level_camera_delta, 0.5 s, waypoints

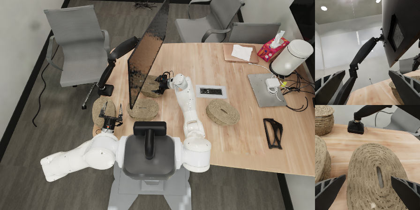R -8 1070 708, -71 63 30, 22 -20 95, 79. L -271 998 517, 20 -36 91, 96 26 -11, 79. Camera 1204, 1 89 46, 100 -1 0

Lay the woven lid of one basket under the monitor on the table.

R482517510486492494500
